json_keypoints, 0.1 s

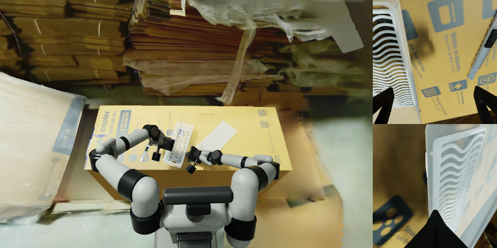R 418 3 29, 39 61 -69, 19 68 71, 0. L 449 146 95, 28 1 -96, 26 96 8, 89. Camera -155 47 1221, 55 -3 -83, -2 -100 2
{"right": {"points": [371.5, -70.0, 111.8, 416.1, -3.6, 21.8, 419.9, 10.0, 36.0]}, "left": {"points": [416.1, 145.3, 210.5, 463.6, 198.9, 99.9, 435.0, 93.9, 90.6]}}

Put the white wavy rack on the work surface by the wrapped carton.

{"left": {"points": [415.8, 152.6, 175.5, 463.0, 206.1, 64.6, 432.7, 101.6, 55.1]}}
